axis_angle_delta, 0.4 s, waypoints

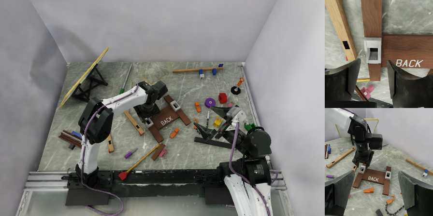R 166 -181 328, 71 70 9, 69 -71 12, 87. L 295 45 66, 20 16 -97, 54 -84 -2, 53. Camera -180 -11 963, 51 -2 -86, -1 -100 1

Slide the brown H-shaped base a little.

right position: 0.0 0.0 0.0
left position: -1.0 -0.2 0.7; rotation: -0.50 -0.80 0.32 2.0; gripper: 5.4
